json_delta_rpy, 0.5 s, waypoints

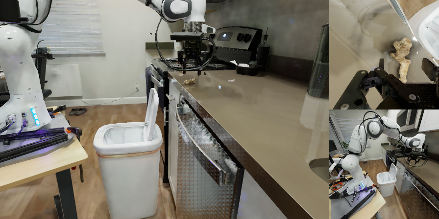R 639 -292 51, -1 0 -100, -38 92 0, 70. Camera 2 -997 218, 53 77 -34, 82 -57 0

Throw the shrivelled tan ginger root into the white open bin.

{"arm": {"position": {"x": -5.8, "y": -1.1, "z": -35.5}, "rotation": {"roll": 0.6, "pitch": -0.1, "yaw": 0.0}, "grip": 0.31}}
